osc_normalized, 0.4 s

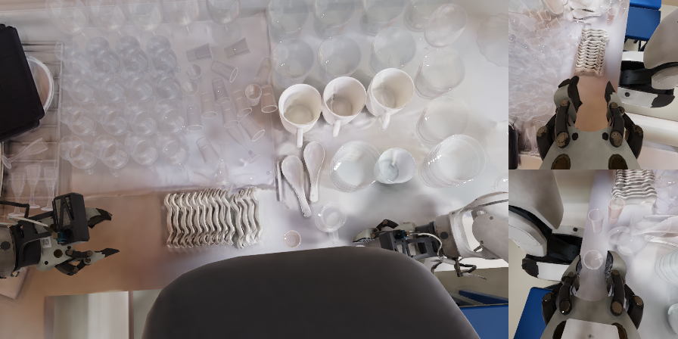R 202 -188 42, -12 86 -50, 99 10 -6, 45. L 255 249 166, 14 -75 -64, -98 -19 0, 44. Camera 187 12 954, 20 -1 -98, -6 -100 0

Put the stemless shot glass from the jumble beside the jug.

[0.022, -0.103, 0.235, -0.102, -0.187, 0.227, 0.26, 0.000, 0.000, 0.000, 0.000, 0.000, 0.000, 0.27]
